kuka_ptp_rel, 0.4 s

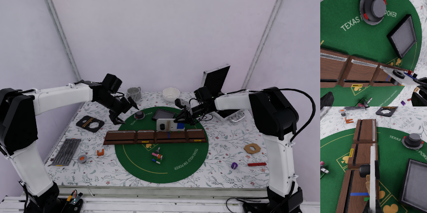R joints 25 123 84 -17 -55 -49, 383 -67 93, -6 88 -48, 100 6 -2, 6. L joints -27 102 81 -39 17 -64, 373 162 137, 30 -47 -83, 45 -70 55, 94. Camera -167 -1 655, 76 2 -65, 2 -100 0

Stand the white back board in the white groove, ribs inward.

R: PTP_REL {A1 -0.27, A2 0.25, A3 0.22, A4 -0.26, A5 -0.15, A6 -0.41}
R: GRIP(0.0)
L: GRIP(94.6)
